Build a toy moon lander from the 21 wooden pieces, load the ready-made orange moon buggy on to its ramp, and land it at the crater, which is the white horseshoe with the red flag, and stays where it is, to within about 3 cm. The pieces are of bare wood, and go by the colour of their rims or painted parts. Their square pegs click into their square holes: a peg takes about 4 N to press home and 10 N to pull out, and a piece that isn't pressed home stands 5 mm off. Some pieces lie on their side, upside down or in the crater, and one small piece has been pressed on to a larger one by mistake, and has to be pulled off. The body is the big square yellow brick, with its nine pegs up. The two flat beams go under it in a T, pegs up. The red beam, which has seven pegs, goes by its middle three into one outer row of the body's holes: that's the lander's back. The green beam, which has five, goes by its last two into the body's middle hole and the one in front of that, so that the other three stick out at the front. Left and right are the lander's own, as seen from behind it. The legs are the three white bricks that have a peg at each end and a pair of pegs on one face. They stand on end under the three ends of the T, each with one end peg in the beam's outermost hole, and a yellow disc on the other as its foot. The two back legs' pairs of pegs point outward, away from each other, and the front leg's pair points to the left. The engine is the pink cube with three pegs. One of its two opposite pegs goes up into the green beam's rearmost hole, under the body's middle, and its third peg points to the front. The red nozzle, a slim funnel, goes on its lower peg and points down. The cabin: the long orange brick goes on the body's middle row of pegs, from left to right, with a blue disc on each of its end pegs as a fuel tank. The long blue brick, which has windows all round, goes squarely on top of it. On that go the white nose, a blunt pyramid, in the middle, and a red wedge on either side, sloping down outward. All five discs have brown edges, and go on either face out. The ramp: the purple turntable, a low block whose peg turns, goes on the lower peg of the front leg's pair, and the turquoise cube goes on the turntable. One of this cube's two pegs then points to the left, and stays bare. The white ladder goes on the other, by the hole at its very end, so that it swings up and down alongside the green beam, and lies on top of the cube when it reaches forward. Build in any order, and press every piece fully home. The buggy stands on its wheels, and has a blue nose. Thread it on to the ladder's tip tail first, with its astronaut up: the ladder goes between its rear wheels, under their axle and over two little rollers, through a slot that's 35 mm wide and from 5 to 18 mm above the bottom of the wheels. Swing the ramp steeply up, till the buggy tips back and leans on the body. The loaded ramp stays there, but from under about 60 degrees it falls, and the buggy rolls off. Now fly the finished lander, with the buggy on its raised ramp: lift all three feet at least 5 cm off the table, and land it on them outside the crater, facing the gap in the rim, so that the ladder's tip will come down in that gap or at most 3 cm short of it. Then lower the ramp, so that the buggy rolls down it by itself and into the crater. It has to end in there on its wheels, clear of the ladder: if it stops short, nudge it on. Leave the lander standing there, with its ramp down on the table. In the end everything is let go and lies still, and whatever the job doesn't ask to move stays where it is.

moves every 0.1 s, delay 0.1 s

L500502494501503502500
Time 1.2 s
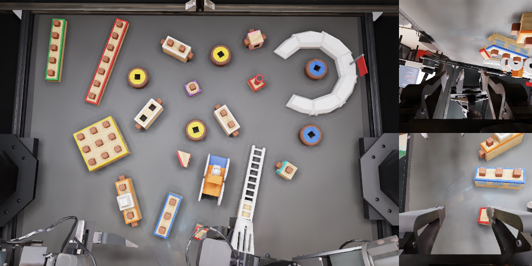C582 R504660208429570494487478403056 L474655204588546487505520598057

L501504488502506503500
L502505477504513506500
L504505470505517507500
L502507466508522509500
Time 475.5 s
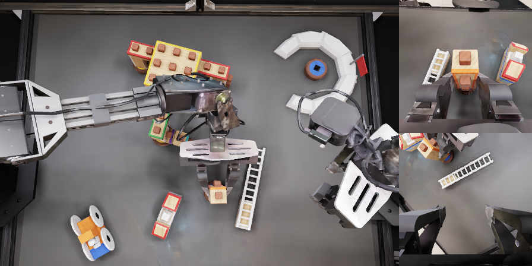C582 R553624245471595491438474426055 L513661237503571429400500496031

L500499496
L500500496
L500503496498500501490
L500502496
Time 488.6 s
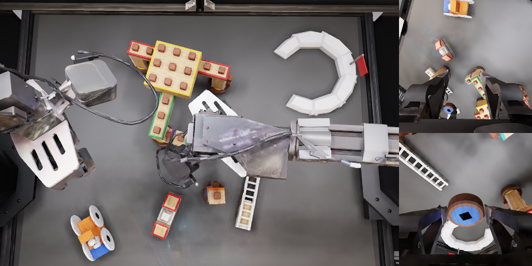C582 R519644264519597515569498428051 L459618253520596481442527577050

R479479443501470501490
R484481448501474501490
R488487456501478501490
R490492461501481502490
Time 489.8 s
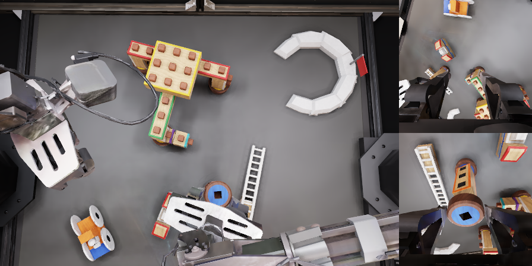C582 R513645238510597524595498468051 L459618253520596481442527577050

R499498497
R499499497
R500499497
R499498497
R499498497
R499498498
R500498498
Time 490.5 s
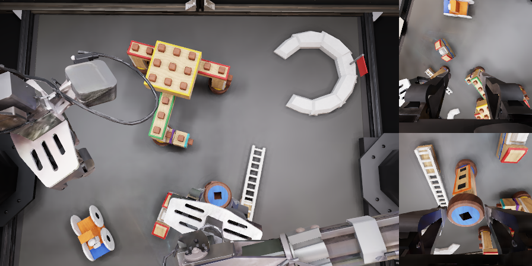C582 R513645237510597524595498469051 L459618253520596481442527577050

hold
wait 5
R499499500500501502490
R499499500499503502490
R499499501
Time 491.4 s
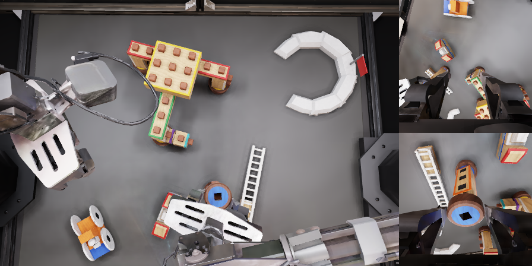C582 R512645237509597524595499467051 L459618253520596481442527577050

hold
hold
R501500502
R500502502500501500490
R501503502500501499490
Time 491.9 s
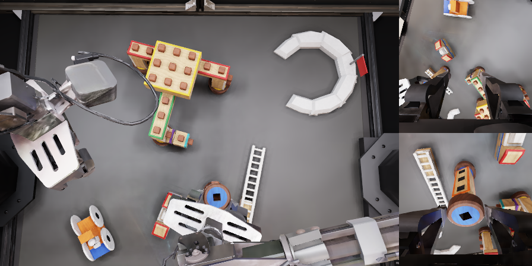C582 R512645237508597524594500467051 L459618253520596481442527577050

R502505502
R502508502501500497490
R502508502
R502507502
R501507501
R501507501
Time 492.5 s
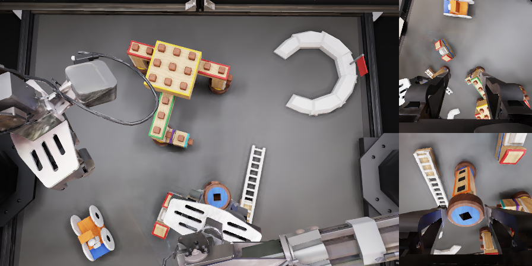C582 R513646237510597524594499466051 L459618253520596481442527577050

R500505501
R500502501
R500501502
hold
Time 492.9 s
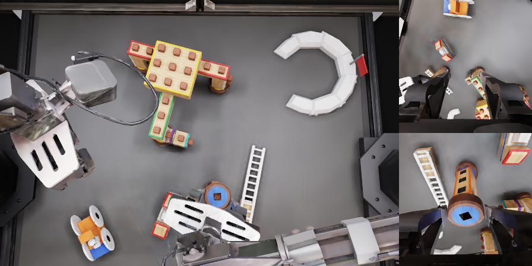C582 R513647237511596524594498467051 L459618253520596481442527577050

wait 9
R500503500499500501490
R500507499
R501509500
R503510499
R503511499499501500490
R503512499
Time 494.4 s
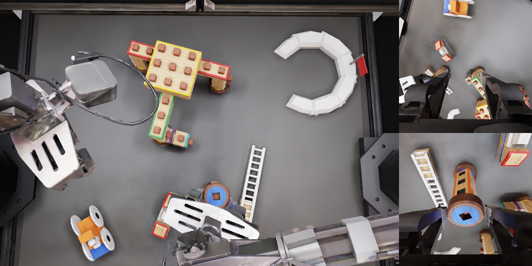C582 R512649237509597524594499467050 L459618253520596481442527577050

R502512499
R502511499
R502511500
R502511499
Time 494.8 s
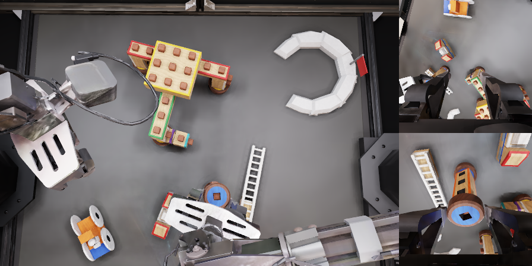C582 R512649237509597523594500467050 L459618253520596481442527577050

R502511499
R502510499
R502511499
R502511499
R501511499
R501511500
R502511500
R502511500
R502511499
R501510499
R502512500
R502511500
R502512499
R502510499
R501505500
R499499500500500500490
R500500499500500500514
R500501499500500500506
R500501499500500500505
hold
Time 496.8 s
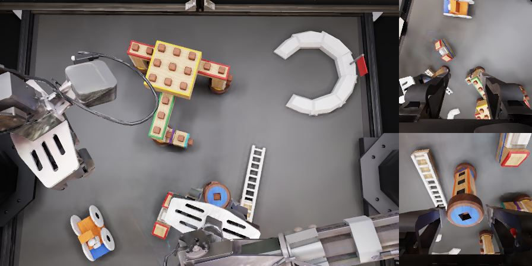C582 R512649237509597523594500467055 L459618253520596481442527577050

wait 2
R499495498 L505499505501503500506
R498489497 L510497510503506500506
R497478495 L519495520505510501500
R497470492 L526493528508514502500
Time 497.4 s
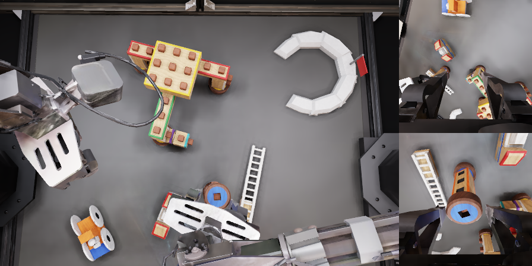C582 R511644237509597523594500466055 L463617257517597483450524583055

R498471491 L534494540510519504500
R499477491 L539494547511523505500
R500488492 L541499553511524506500
R501495495 L541502554511524506500
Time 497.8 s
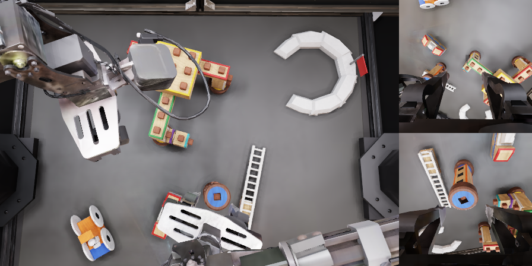C582 R511637235509597523594500465055 L475616270509599490472513595055

R501498496 L538508555510525508500
R501499496 L536510555509525508500
R501499496 L532515556508524509500
R501499495 L528519556507523509500
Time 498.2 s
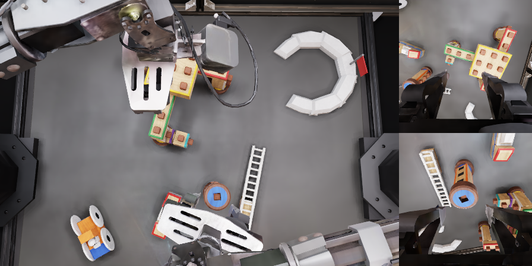C582 R511637235509597523594500466055 L488621289497600498505502600055

R501499496 L520524547506519508500
R500498498 L513527538504515507500
L505524523503508503500
L500522513502503501500
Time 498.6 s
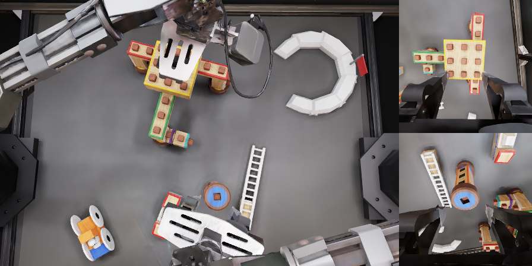C582 R511637234509597523594499466055 L493632302487599504525500597055

L498516506
L496513503
L496504503
L496497503
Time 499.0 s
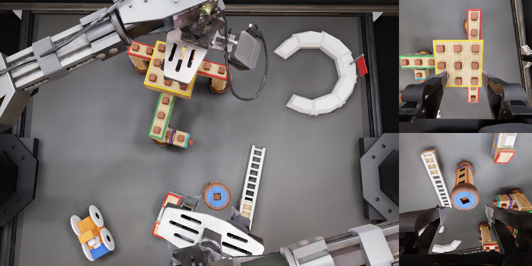C582 R511637234509597523594500466055 L493640303486599504526500596055

L497491502
L497490502
L498489502
L498490502
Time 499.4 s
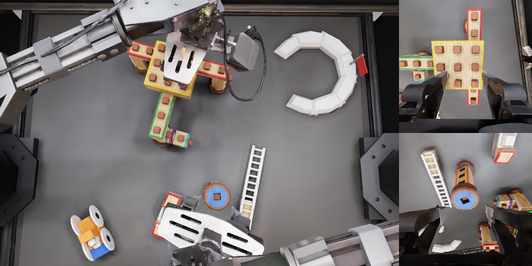C582 R511637234509597523594499466055 L493640304487599504526499597055

L499492501
L499495501
hold
hold
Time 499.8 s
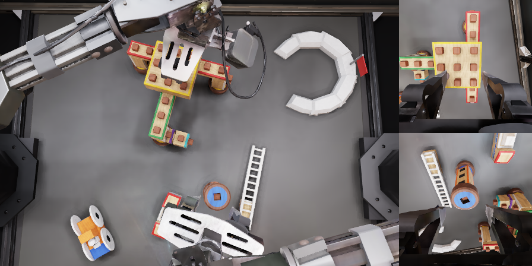C582 R511637234509597523594500466055 L493638304488599505526498597055

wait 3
L500504500
L499508500
L499509500
L498510500
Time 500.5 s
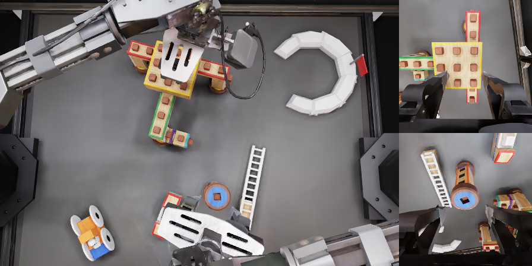C582 R511637234509597523594500466055 L492640304488599505526498596055

L498510501
L498509501
L498508501
L498507501
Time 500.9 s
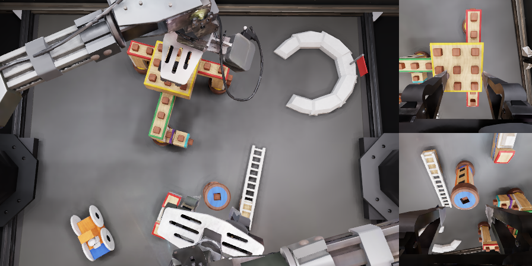C582 R511637234509597523594500466055 L492642304488599505526498596055

L499505500
L499503501
L499502500
L499503500
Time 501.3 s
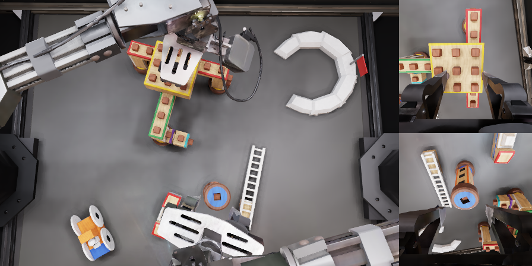C582 R511637234509597523594500466055 L492643304488599505526498596055

L499502500
L499502501
hold
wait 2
L500500499500500500460
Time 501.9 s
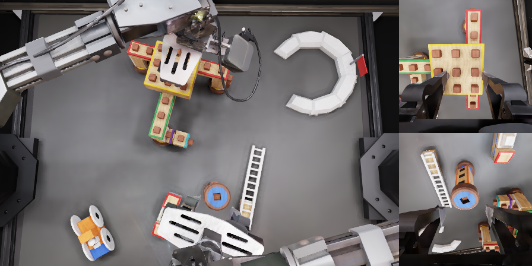C582 R511637234509597523594500466055 L492643304488599505526498596055

L500501500500500500460
L500500499500500500460
L501500499500500500460
L500500500500500500460
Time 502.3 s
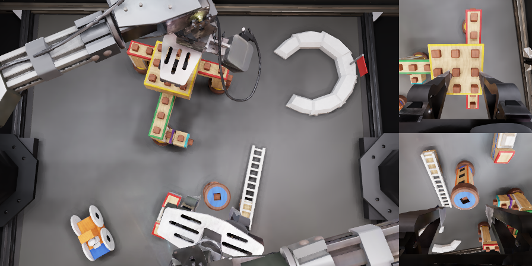C582 R511637234509597523594500466055 L492643304488599505526498596045

L499508499499500501490
L499515499
L497522498497500503490
L496528498496500505490
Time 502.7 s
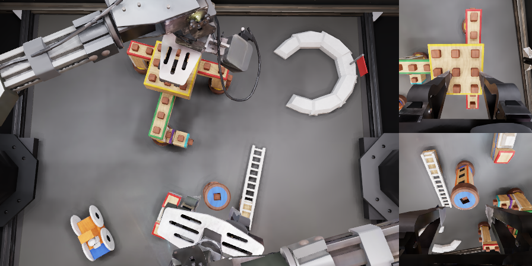C582 R511637234509597523594500466055 L492644304489599505526498596046

L496527498496500504490
L495527498496500504490
L497526498497500506490
L498526497497500509490
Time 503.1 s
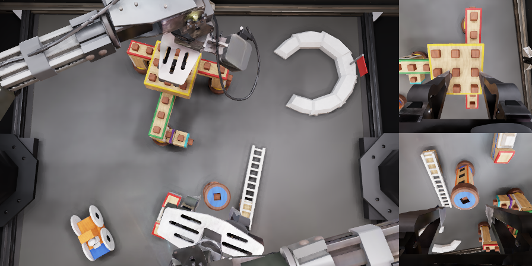C582 R511637234509597523594500466055 L492644305490599505526497597046

L497525498496500508490
L497525498494500506490
L498517499496500503490
L499510499497500502490
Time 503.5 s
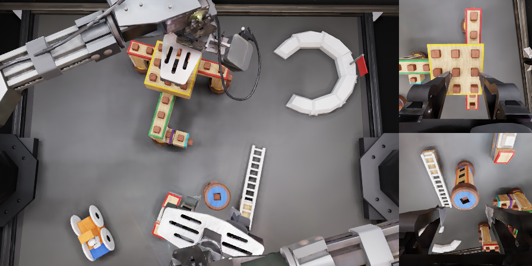C582 R511637234509597523594500466055 L492645305488599504526499597045

L499505499498500502490
L500498499499500501490
hold
L500502500
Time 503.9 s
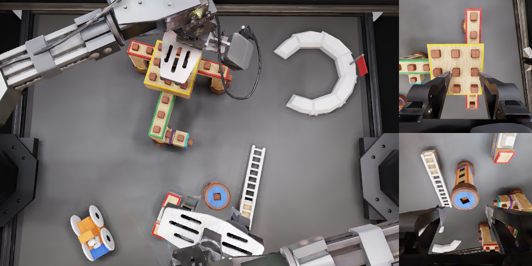C582 R511637234509597523594500466055 L492644305488599504526499597045

L500504499
L500504499
L500504500
L500504500
L500503501
L500504500
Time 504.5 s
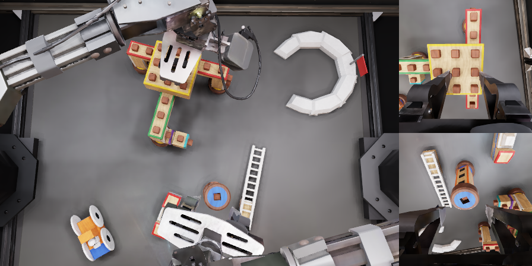C582 R511637234509597523594500466055 L492643304488599504526500597045

L501504500
L500505500
L500504500
L500504499
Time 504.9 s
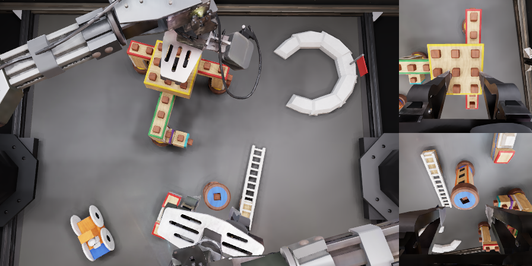C582 R511637234509597523594500466055 L492644305488599504526500597045

L500502499
L500502499
L500502499
L500503499
L500503499
L500502498
L500503499
L500502499
L500502499
L500502499
L500510498499500501490
L498518498498500502490
L497522498497501504490
L497525498497500504490
L496523498497500504490
L496525498497500504490
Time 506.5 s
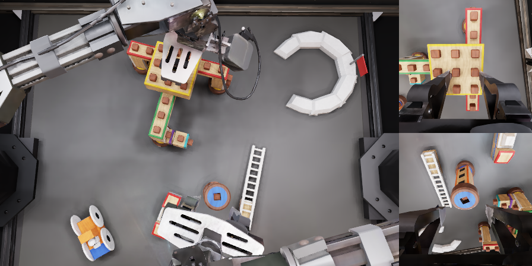C582 R511637234509597523594500466055 L492645305487599503526500597045

L495525498496500503490
L495524498496500502490
L496524498497500505490
L498524497498501507490
L497524498498500506490
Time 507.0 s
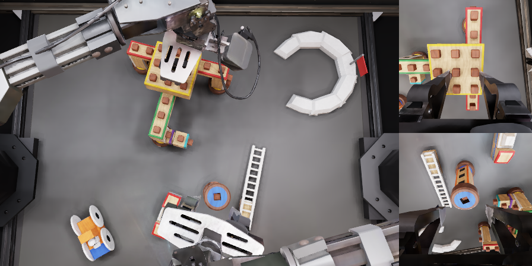C582 R511637234509597523594500466055 L492645305488599503526501597046

L496524498497500505490
L497517499498500503490
L498509499499500501490
L499502499500500500490
L500496500501500499490
L500497500
L500498499
L500498499
hold
L500498499
L500498499
L499498500
L500498499
L500498500
L500498499
L500498500
hold
L500497500
hold
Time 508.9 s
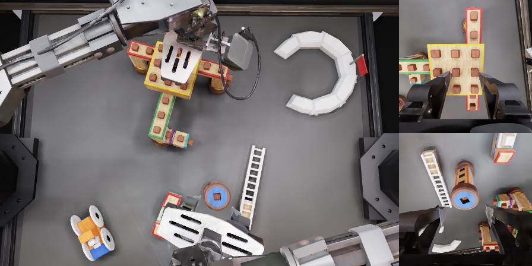C582 R511637234509597523594500466055 L492645305488599503526500597045

L500498500
hold
hold
L500498499
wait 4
L500499499500500500514
L500499499500500500509
L500499500500500500508
L502498500
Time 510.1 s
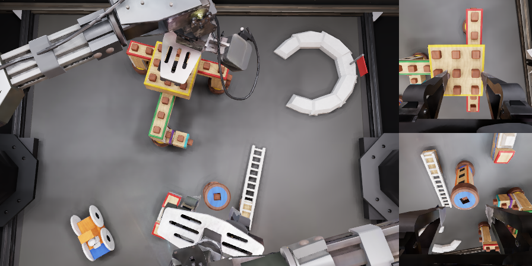C582 R511637234509597523594500466055 L491645305487599503526501597053

L502498500
L502498500
R504495500499502502500 L504490500
R508489500499504503500 L505483500
R518481499498508505500 L508474494499495498500
R525476500497511506500 L510471488498490498500
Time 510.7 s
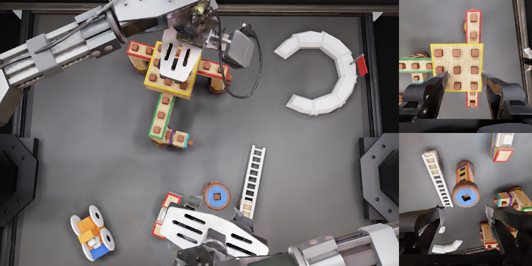C582 R514633234506597522592502462055 L492639304488599503524500597053

R536469500494515509500 L513481476495479498500
R544465501493518511500 L516493466493471498500
R551467501492519512500 L517503461491467498500
R554471502491520511500 L517508461491467499500
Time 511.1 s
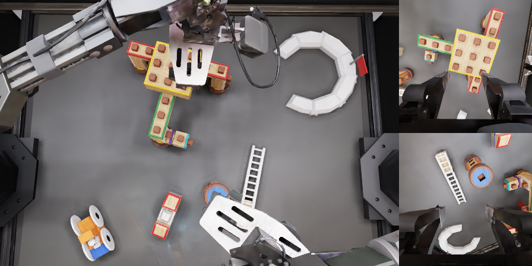C582 R528620235496599513582511443055 L497633294492600494490505599053

R548481501492517508500 L516509461490467500500
R541489501493515506500 L516511460490467502500
R530497500495511504500 L514514460489468504500
R522501500496509502500 L513515461488467505500
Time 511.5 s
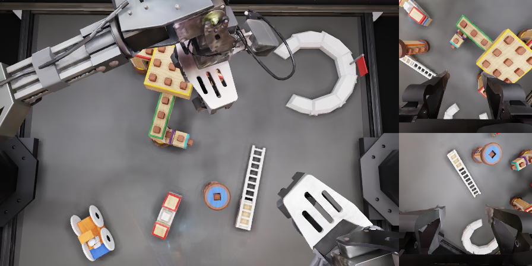C582 R544611236485599505567513427055 L503634278498598479444516581053

R511505500498505500500 L512518461488468507500
R504508499 L512518462488468508500
R500509499 L511519463488468509500
R499508499 L510520462488468510500
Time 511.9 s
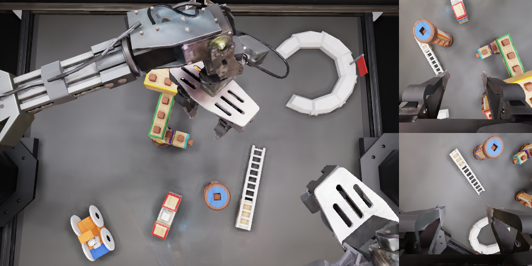C582 R547611236484599504565513425055 L507638266500595468417518553053

R499508499 L509520465488468511500
R499508499 L508518465489469512500
R499507499 L507517468490473511500
R498506499 L505516471491476510500
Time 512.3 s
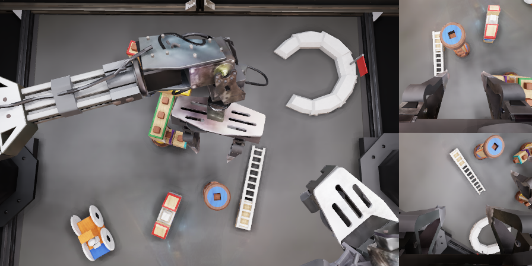C582 R547612236485599504565513425055 L511644253502590456401509514053

R499504500 L504518475493482508500
R500502500 L503519478494487506500
L501518485497493504500
L500517489498497502500
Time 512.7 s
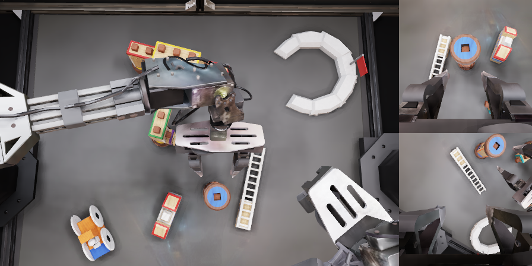C582 R546613236486599504565512425055 L512650246504587451400502496053

L499512495
L499508497
L498506500
L499506499
